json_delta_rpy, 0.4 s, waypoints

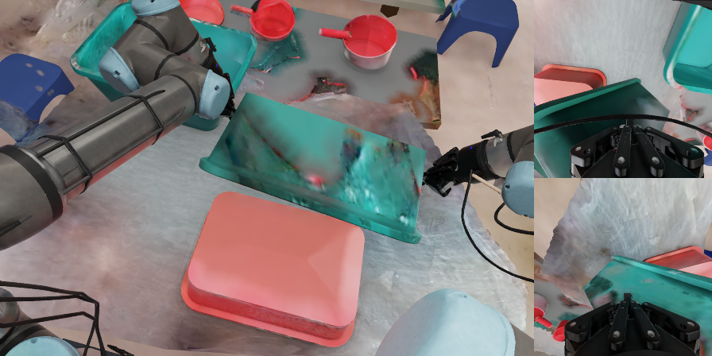R 551 -278 253, 16 47 -87, -95 32 0, 0. L 595 161 256, 6 -49 -87, 99 12 0, 0. Camera -6 1 956, 55 6 -84, 24 -97 9

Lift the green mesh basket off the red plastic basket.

{"right": {"position": {"x": 15.8, "y": 1.9, "z": 3.0}, "rotation": {"roll": 0.5, "pitch": 0.1, "yaw": 0.2}, "grip": 0.00}, "left": {"position": {"x": 15.7, "y": -4.7, "z": 4.1}, "rotation": {"roll": -0.5, "pitch": 0.0, "yaw": -0.3}}}
